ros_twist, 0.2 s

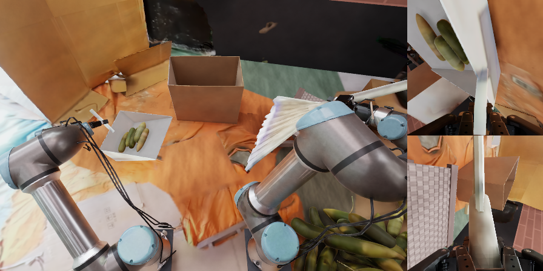R 543 -525 409, 71 58 -41, 14 45 88, 42. L 647 553 141, 51 -80 -32, 46 56 -69, 20. Camera -105 2 1239, 51 1 -86, -1 -100 -2

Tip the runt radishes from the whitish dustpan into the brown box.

right_twist: {linear: {x: 0.000, y: 0.004, z: -0.001}, angular: {x: 0.01, y: 0.02, z: 0.02}}
right_gripper: {position: 0.001}
left_twist: {linear: {x: 0.000, y: 0.000, z: 0.000}, angular: {x: 0.00, y: 0.00, z: 0.00}}
left_gripper: {position: 0.000}
